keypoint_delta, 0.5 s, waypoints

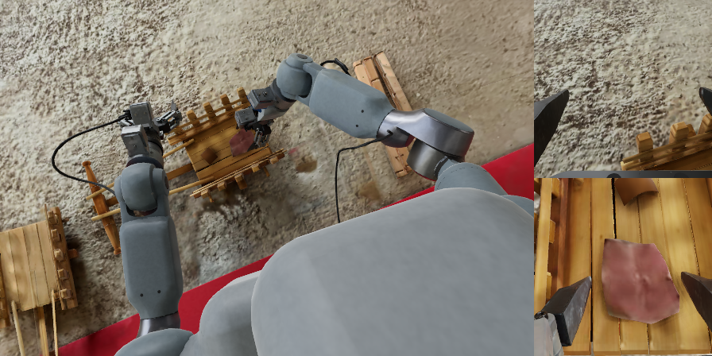R -68 1122 331, -47 85 -26, -42 4 90, 75. L -286 951 372, -14 56 81, 99 -1 17, 101. Camera 1191, 0 98 19, 100 0 0

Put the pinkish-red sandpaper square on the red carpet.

R489521493497499504501499496
